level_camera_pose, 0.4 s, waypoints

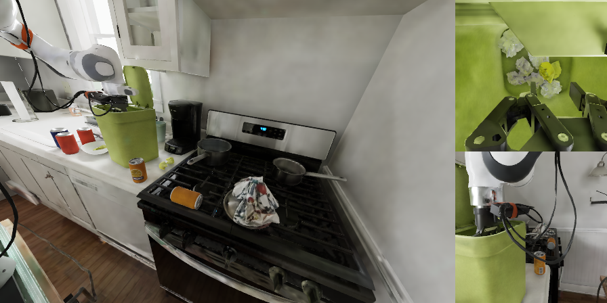R -512 261 692, -1 100 5, -88 -3 48, 50. Camera 438, 5 44 90, 99 -10 0
R372565423499600505412497548050

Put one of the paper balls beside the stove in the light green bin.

R372564421503600506413500550053
